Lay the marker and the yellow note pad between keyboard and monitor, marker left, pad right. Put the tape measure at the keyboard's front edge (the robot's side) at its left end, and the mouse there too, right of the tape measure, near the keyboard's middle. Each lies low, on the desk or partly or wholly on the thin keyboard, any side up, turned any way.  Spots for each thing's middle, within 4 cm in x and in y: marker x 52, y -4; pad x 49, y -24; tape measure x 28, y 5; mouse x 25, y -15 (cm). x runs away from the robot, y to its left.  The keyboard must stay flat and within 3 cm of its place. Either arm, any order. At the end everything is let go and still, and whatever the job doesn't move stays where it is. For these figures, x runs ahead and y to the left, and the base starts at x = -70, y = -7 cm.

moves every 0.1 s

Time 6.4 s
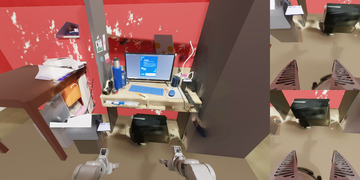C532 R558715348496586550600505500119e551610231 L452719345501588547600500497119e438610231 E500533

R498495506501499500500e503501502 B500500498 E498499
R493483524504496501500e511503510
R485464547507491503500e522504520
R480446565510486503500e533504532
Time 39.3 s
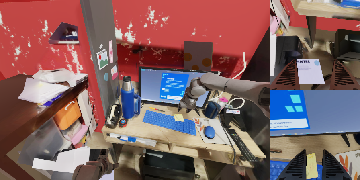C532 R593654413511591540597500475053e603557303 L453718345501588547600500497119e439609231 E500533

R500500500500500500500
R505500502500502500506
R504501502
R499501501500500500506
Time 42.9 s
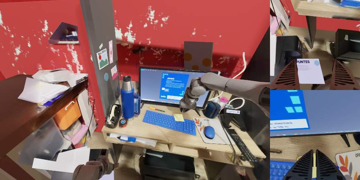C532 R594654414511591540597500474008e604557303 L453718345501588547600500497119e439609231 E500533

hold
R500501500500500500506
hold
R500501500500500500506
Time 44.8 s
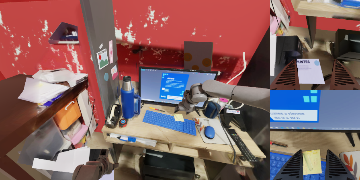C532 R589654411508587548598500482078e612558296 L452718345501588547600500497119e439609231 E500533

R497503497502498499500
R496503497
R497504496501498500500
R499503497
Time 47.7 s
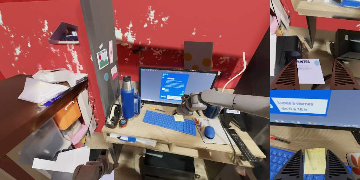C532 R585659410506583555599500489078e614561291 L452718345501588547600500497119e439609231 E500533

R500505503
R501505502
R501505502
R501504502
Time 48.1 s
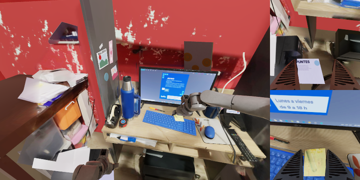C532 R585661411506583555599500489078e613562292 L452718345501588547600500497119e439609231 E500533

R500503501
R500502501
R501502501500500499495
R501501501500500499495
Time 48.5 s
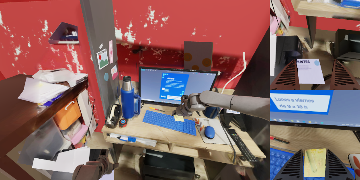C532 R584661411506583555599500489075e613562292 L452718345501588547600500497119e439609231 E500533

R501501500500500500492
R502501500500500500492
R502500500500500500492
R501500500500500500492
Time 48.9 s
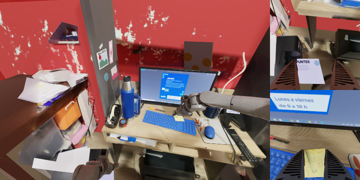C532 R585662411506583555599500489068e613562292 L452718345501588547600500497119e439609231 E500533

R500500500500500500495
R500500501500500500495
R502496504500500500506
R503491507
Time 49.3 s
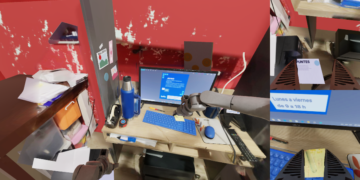C532 R586661411506583555599500489068e613562292 L452718345501588547600500497119e439609231 E500533

R501491506
R499493504
R498496503
R498496503
R498496502
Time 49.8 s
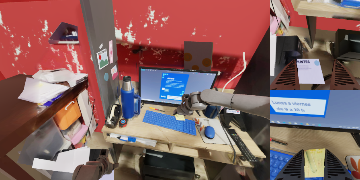C532 R587660412507583555599499489068e612562293 L452718345501588547600500497119e439609231 E500533

R497496502
R498498501
R498499501
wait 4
R504501504499502500500
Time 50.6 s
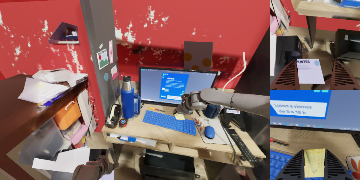C532 R586659413506584555599500489068e612561293 L452718345501588547600500497119e439609231 E500533

R508502509500503500500
R510501512500504500500
R510501512500505500500
R510501513500505500500
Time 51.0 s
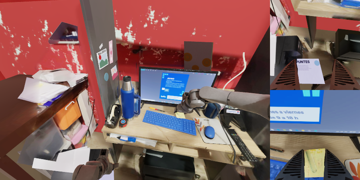C532 R590660417509584554599500483068e609562296 L452718345501588547600500497119e439609231 E500533

R510502512500504499500
R510502512500504499500
R508502511500504500500
R506505508
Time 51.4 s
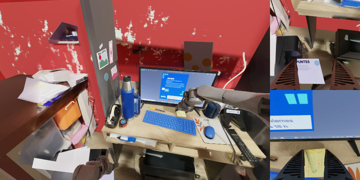C532 R594660421513584554597500477068e605563299 L452718345501588547600500497119e439609231 E500533

R504509506
R503507503500500500516
R503506499500500499516
R503505497499500499510
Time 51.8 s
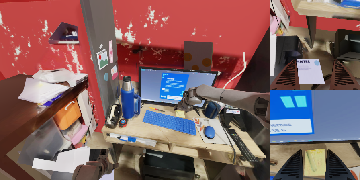C532 R593661423512583554597501477082e603563300 L452718345501588547600500497119e439609231 E500533

R503505497
R503505497
R503504498
R503504498
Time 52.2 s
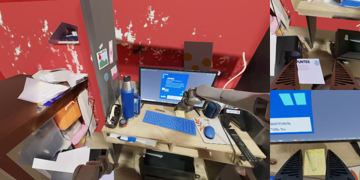C532 R594661423512584554597501477082e603563300 L452718345501588547600500497119e439609231 E500533

R502497497
R501491495
R500492497
R498488499
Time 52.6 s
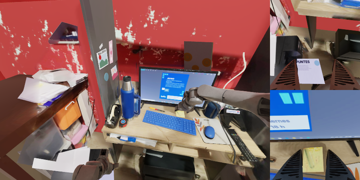C532 R594660421513584553597499477082e605562299 L452718345501588547600500497119e439609231 E500533

R497485497
R497482497
R498483496
R497483496
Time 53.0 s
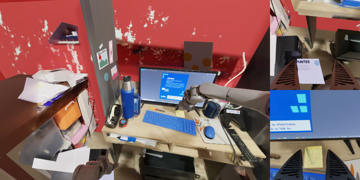C532 R594655418513584553597499477082e608561298 L452718345501588547600500497119e439609231 E500533

R498488499
R499493502
R499496502
R498496502
R498496502
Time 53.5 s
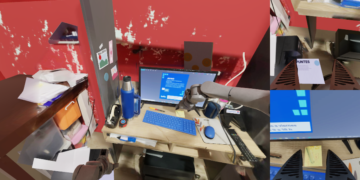C532 R594654418513584553597500477082e609560297 L452718345501588547600500497119e439609231 E500533

R498496502
R499498501
hold
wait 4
R500499501e501499500
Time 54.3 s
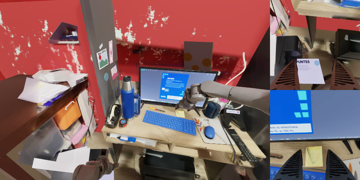C532 R593653418512584553597500477082e610559297 L452718345501588547600500497119e439609231 E500533

R500495501501499499500e503495500
R501492499e507489499
R502487499502500499500e510484499
R506481499503501499500e512479498
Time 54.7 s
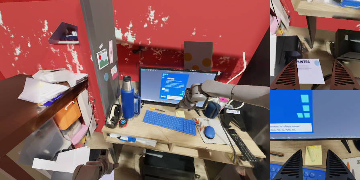C532 R593651416513583554598499478082e612555296 L452718345501588547600500497119e439609231 E500533

R509480495502502499500e514475496
R514479491501504499500e515472495
R517481486501505499500e516470492
R521484479501507500500e518469487
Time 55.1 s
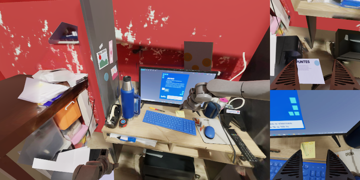C532 R599647408517584551596497473082e619544293 L452718345501588547600500497119e439609231 E500533

R524486473500508501500e518469484
R526488468499510502500e517471482
R525491464498511502500e516474480
R523495460498512503500e514477478
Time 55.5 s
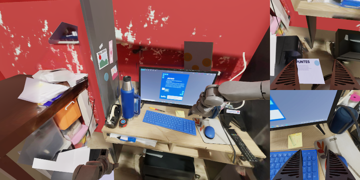C532 R608647393522587545592497461082e625534286 L452718345501588547600500497119e439609231 E500533

R520499458498512504500e513480478
R516499460498512504500e511484479
R511499465498510503500e509487481
R508501470498509503500e507491485
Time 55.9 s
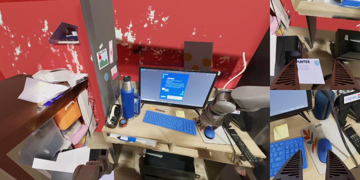C532 R615649372524590535584499446082e629528277 L452718345501588547600500497119e439609231 E500533

R505501477499507503500e505494488
R503500487500504502500e503496493
R501498497e501499498
R500499502
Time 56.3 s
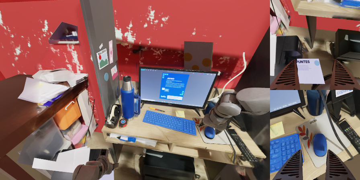C532 R616649367524591533581500442082e631526274 L452718345501588547600500497119e439609231 E500533

hold
hold
hold
hold
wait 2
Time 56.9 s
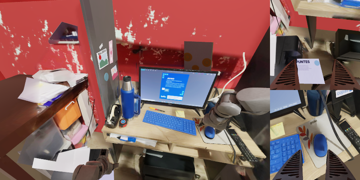C532 R616649367523591534581501442082e631526274 L452718345501588547600500497119e439609231 E500533

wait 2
R507502498
R513503498499499499500
R516500500
R516498503501498500500
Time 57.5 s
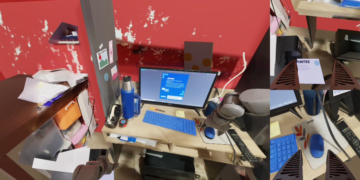C532 R620651366523592533582500442082e631526273 L452718345501588547600500497119e439609231 E500533

R514499503
R510503505
R506508507e499508503
R505513506e498510506
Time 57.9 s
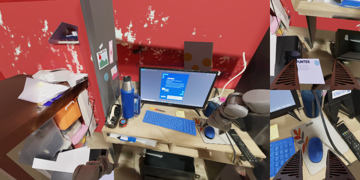C532 R624653368523591535582501443082e631528272 L452718345501588547600500497119e439609231 E500533

R505517501
R505516502
R504513505
R504512505
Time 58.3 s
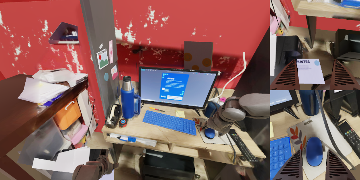C532 R625658369523591534582501443082e630530275 L452718345501588547600500497119e439609231 E500533

R503509504
R502507503
R501504503e500507501
R501502502e500507499
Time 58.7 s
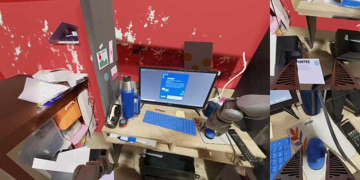C532 R625661371522591534582501443082e630531276 L452718345501588547600500497119e439609231 E500533

R504503498499499499460
R503501499499499499460
R501499501500499499460
R501499501500499499460
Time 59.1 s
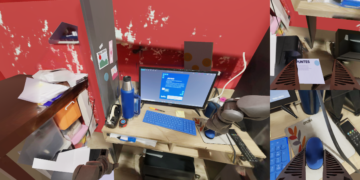C532 R626661370523591534582501443058e630532276 L452718345501588547600500497119e439609231 E500533

R501499501500499499460
R500499501500500500460
R499494499
R498489497
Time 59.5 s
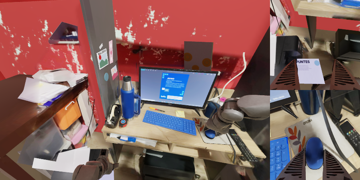C532 R626660369523591534582500443058e630532275 L452718345501588547600500497119e439609231 E500533

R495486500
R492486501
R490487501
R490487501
